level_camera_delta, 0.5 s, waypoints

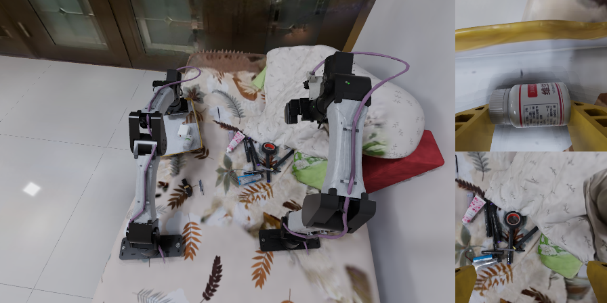R 241 550 476, -2 88 48, 100 0 4, 94. L -233 836 754, -12 91 39, 98 4 21, 58. Camera 868, 0 84 54, 100 0 0

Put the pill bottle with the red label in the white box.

R500500500 L502492508504500496512
